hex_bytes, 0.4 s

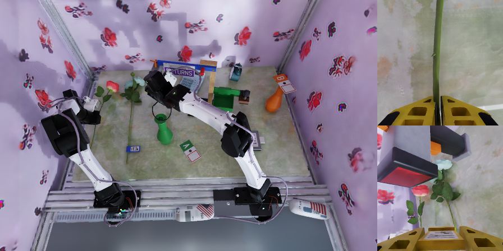R -168 702 604, -41 57 71, 69 70 -17, 29. L -497 905 569, 8 95 31, 100 -6 -8, 4. Camera 942, -2 86 51, 100 2 0

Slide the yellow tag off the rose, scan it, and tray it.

95394F6117498588DDCE37D97F987E8027CB800FFF
